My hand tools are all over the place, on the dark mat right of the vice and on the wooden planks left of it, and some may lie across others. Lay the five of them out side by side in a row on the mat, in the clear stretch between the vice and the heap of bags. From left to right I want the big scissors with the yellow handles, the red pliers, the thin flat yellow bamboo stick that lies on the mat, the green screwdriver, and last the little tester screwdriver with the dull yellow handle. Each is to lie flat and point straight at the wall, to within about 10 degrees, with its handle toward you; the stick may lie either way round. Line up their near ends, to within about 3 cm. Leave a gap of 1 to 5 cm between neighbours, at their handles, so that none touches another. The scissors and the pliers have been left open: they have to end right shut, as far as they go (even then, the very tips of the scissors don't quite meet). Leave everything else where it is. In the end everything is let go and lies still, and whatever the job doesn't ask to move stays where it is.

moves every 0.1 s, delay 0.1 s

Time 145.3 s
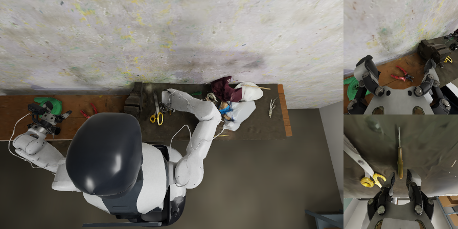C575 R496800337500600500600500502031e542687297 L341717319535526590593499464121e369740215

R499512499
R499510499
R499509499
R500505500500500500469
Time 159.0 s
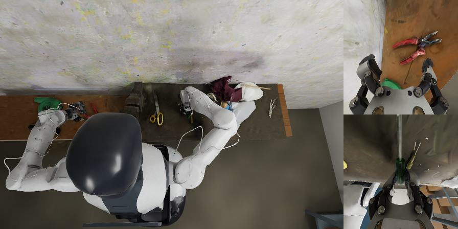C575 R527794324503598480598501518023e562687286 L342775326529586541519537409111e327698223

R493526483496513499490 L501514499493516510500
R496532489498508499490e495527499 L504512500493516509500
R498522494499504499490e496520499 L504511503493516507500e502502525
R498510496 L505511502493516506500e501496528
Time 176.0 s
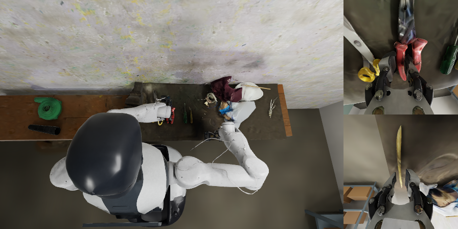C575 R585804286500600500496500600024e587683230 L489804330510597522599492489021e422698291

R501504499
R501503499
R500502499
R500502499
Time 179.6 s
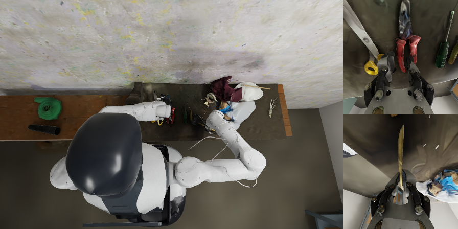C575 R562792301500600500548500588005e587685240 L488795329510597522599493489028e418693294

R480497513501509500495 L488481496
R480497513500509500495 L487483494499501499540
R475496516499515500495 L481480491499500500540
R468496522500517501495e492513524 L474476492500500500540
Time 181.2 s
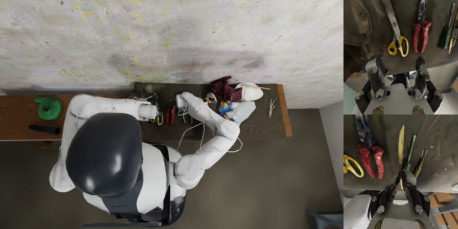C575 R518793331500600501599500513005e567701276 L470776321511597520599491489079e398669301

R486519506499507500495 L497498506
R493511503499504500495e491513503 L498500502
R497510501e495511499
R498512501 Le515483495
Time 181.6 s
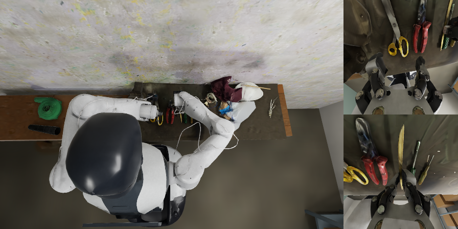C575 R515798333500600500600500507005e563705278 L469775322510597522599493488079e402664300

R498513500 Le516482495
R499511500500501500495 L499499503
R499509500
R499507500
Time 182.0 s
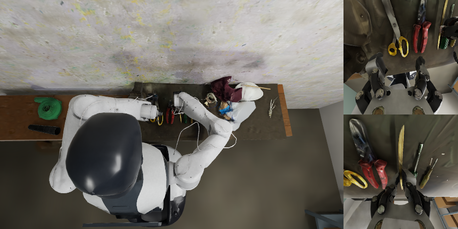C575 R514802333500600500600500506005e562707279 L469775322510597523599493488079e405661299

R499506500 Le509491497
R499507500 Le509490496
R498507500 L499499502
R499506499500501500495
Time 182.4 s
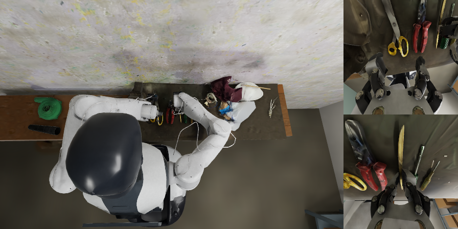C575 R514804333500600500600500506005e561708279 L469775322510597522599493488079e407659298

R499503499
R499502499
hold
hold
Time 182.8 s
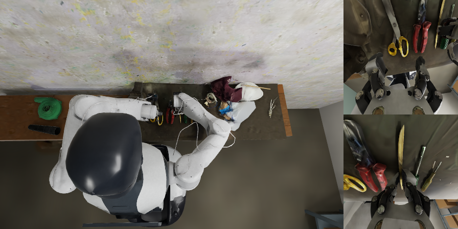C575 R514804333500600501600500506005e561709279 L469775322510597522599492488079e407659298

hold
hold
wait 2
R500500500500500500514
R500499500500500500514
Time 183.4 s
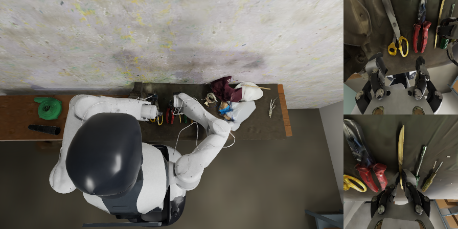C575 R514805333500600500600500505007e561708279 L469775322510597522599492488079e407659298

R500482499500500500511
R500465499
R501452496501500500540
R501448490501500500540
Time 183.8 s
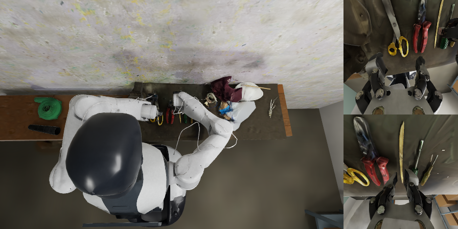C575 R513796331500600499600500505024e563705278 L469775322510597522599492489079e407659298

R501446485501499500540
R501447483501499500530
R501468491501499500518
R501488499501499500507
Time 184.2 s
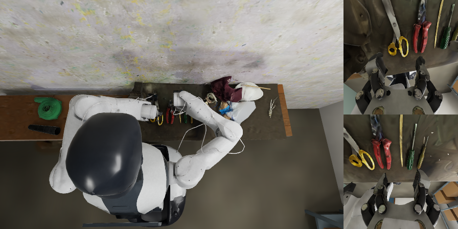C575 R513776325500600500600500505079e570696275 L469775322510597522599492488079e407659298

R501499500
hold
hold
hold
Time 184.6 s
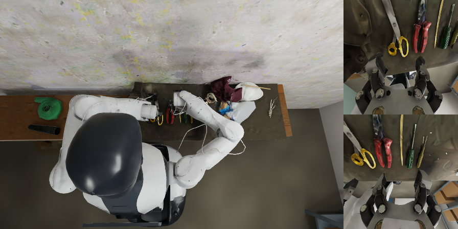C575 R513775325500600500600500505079e571696275 L469775322510597522599492489079e407659298

hold
hold
hold
hold
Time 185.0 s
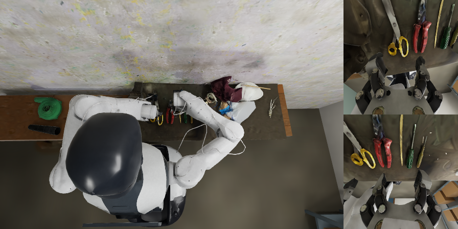C575 R513775325500600500600500505079e571695274 L469775322510597522599492489079e407659298

hold
hold
hold
hold
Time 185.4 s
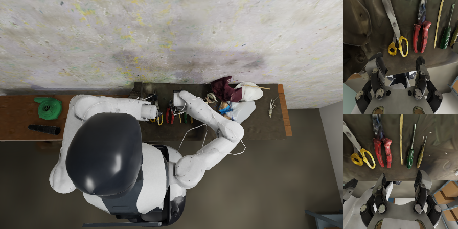C575 R513775325500600500600500505079e571695274 L469775322510597522599492489079e407659298

done
